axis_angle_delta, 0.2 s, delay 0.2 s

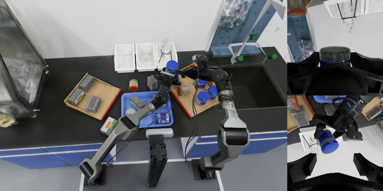R 437 -208 324, 66 50 -56, -31 86 41, 80. L 543 -159 209, 94 -35 3, 35 93 11, 67. Camera -174 33 1032, 55 -2 -83, -5 -100 -1

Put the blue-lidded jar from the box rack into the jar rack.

right position: 2.6 -0.2 -3.2; rotation: 0.23 0.82 -0.53 18.0; gripper: 8.1
left position: -3.1 -1.1 -1.9; rotation: 0.86 -0.34 0.39 20.7; gripper: 5.1
